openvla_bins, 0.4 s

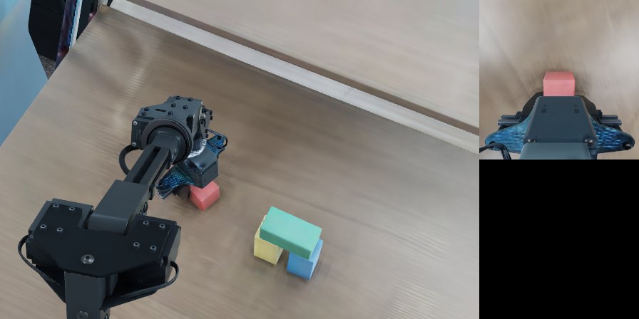R -58 24 922, 1 46 89, -73 61 -31, 29. Camera 851, 0 -46 -89

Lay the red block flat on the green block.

127 117 103 126 127 128 0
